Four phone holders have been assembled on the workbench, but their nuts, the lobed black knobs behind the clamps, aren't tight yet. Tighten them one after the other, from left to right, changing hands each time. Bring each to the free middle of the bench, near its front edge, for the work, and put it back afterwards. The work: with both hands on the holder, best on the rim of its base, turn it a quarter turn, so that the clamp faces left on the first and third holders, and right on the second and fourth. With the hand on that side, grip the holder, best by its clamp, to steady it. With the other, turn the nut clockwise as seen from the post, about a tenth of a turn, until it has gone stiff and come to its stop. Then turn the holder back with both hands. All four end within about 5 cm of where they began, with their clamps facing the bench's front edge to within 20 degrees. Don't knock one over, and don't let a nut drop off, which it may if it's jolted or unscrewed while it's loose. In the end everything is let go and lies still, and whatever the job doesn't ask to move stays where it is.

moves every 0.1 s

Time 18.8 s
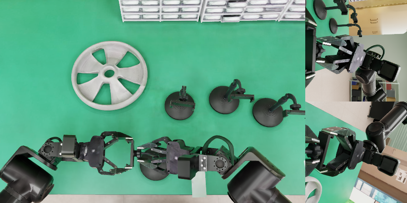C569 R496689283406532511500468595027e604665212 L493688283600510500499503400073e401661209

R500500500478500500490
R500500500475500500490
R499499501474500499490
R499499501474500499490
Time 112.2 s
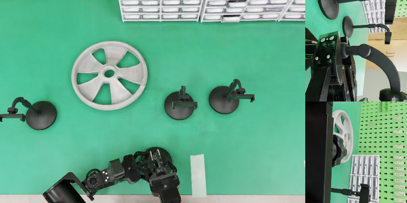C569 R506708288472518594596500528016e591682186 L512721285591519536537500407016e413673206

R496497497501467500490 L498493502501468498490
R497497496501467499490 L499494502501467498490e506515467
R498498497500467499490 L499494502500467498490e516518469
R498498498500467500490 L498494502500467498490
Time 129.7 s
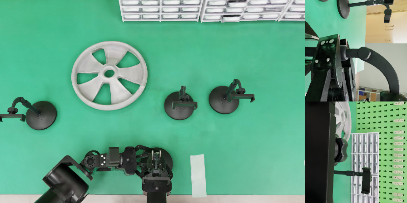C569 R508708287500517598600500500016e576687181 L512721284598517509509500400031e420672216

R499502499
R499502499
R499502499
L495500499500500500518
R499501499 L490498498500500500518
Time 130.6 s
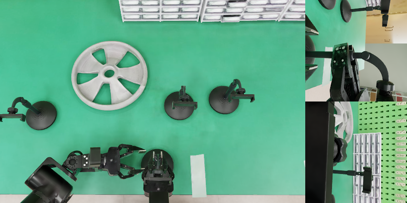C569 R510708287499520598600500501016e581686181 L498718283598518508509500400048e411668213

R543487514 L466494495
R554487518 L473495496
R565490520503502500490 L484497496
R566491520503502500490 L491499498
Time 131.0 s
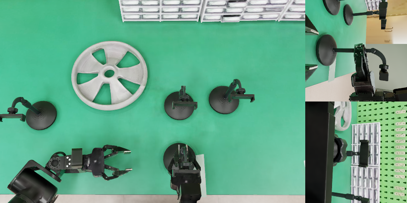C569 R531706292499519598600500501016e595681181 L488716282598518509509500400048e406665210

R566492519 L498499498
R566491519
R566491519e529482491
R567492520e525483492
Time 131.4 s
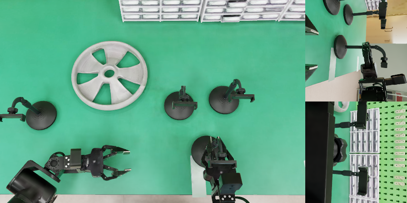C569 R553706298498519598600500502016e607675179 L488716282598518509509500400048e406665210

R568493519
R568492519
R568491520
R568491520
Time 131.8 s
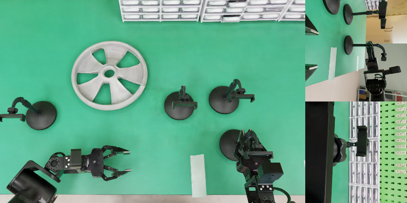C569 R581707305498519598600501502016e616667177 L488716281598518508509500400048e406665210

R567491521
R565491522
R555490531e499499513
R546489540503502499490e491506522
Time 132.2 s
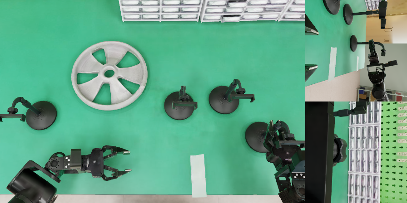C569 R602707311498520598600500502016e619664179 L488716281598518508509500400048e406665210

R531491550503502500490
R521492556
R510495547
R506497536
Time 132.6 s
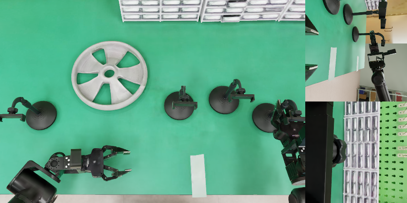C569 R611708331499518598600500501016e611668195 L488716281598518508509500400048e406665210

R503499520
R502501509
R501502503
R501502502
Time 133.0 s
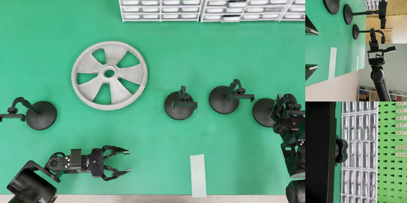C569 R612708334500517599600500500016e608669199 L488716281598518508509500400048e406665210

R500502501
R500502500
R500502500
R500502500
R500502500
R500502500
R500502500
R500502500
R500502500499500500517
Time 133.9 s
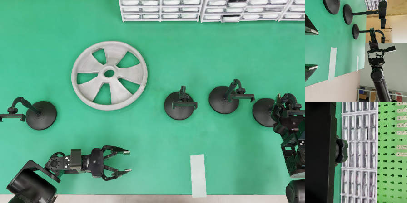C569 R612708335500516599600500500016e608669199 L488716281598518508509500400048e406665210

R500502500499500500517
R501500501500500500514
R502496502
R501496502
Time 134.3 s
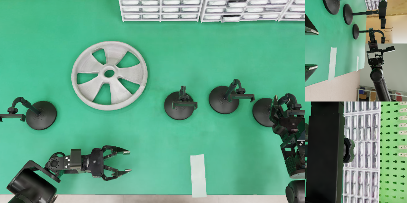C569 R612710334499518598600500501032e608669199 L488716281598518508509500400048e406665210

R500496501
R500497501
R500497496
R501497492
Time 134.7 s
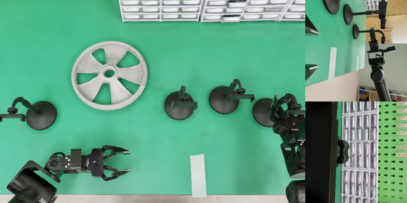C569 R611708334499517599600500501032e609668198 L488716281598518508509500400048e406665210

R501498479499500500518
R502497469499501500518
R501496459499500499512
R500496454
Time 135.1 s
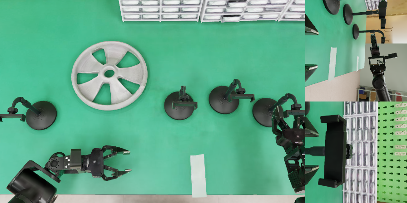C569 R612705322500517599600500500049e616666187 L488716281598518508509500400048e406665210

R501497457
R501498461
R501499473
R500500483e504496485
